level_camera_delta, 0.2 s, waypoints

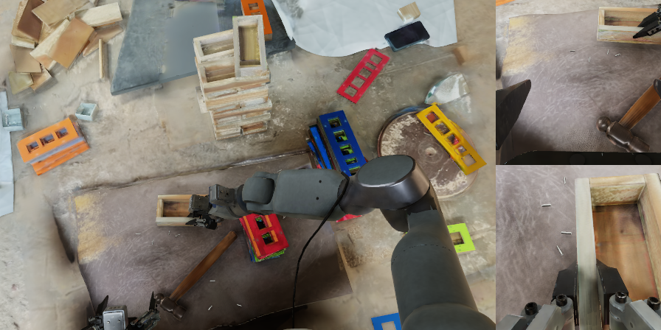R -168 1114 348, -68 73 0, 0 -1 100, 15. L -267 973 130, -8 59 80, 100 1 9, 101. Camera 1161, 0 91 42, 100 0 0

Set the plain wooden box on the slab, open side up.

R500501498499500500485
